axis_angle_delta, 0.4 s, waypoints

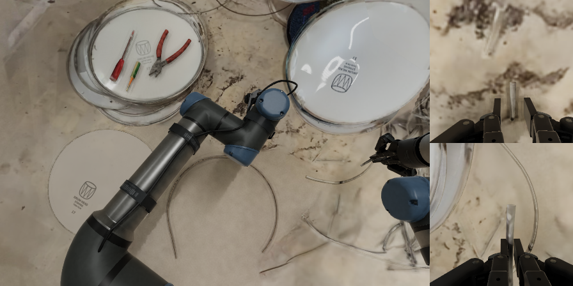R 529 -529 155, 0 0 -100, -88 -48 1, 9. L 629 -167 26, 0 0 -100, 4 -100 0, 26. Camera 459 -41 794, 17 1 -99, 2 -100 -1

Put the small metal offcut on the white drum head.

right position: 0.0 0.0 0.0; gripper: 0.0
left position: -0.1 -0.1 -1.6; rotation: -0.01 -0.04 -1.00 0.1; gripper: 2.6
